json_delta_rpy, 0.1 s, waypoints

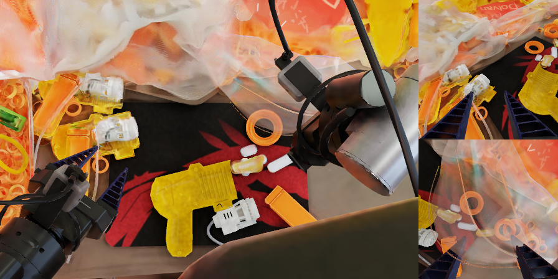R 274 -168 102, 27 11 -96, 47 -88 3, 73. L 296 136 95, 60 -64 -48, -76 -65 -9, 52. Camera 154 20 915, 17 -4 -98, -24 -97 0

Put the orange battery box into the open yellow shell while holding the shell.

{"right": {"position": {"x": -37.5, "y": 17.7, "z": -12.5}, "rotation": {"roll": -1.5, "pitch": 5.2, "yaw": 3.0}, "grip": 0.61}, "left": {"position": {"x": -8.8, "y": -13.1, "z": -14.7}, "rotation": {"roll": 3.0, "pitch": 2.7, "yaw": -8.7}, "grip": 0.35}}
